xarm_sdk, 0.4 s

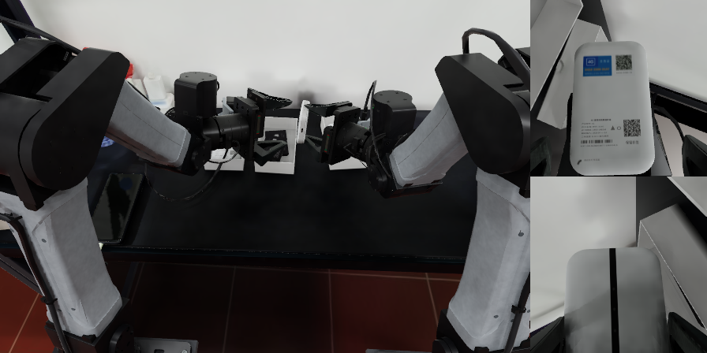R 433 -47 90, 67 71 -23, -39 8 -92, 62. L 407 8 110, 51 -81 -29, 38 -9 92, 81. Camera -89 0 563, 63 6 -78, 5 -100 -3
right.set_servo_cartesian([433.1, -47.0, 89.9, -103.8, 19.2, -48.2])
right.set_gripper_position(540)
left.set_servo_cartesian([406.7, 8.4, 110.3, 107.5, 14.9, 36.9])
left.set_gripper_position(703)

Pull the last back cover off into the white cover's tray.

right.set_servo_cartesian([431.8, -39.4, 103.3, -101.2, 18.4, -45.4])
right.set_gripper_position(185)
left.set_servo_cartesian([417.2, 10.9, 110.6, 106.9, 14.0, 39.0])
left.set_gripper_position(713)
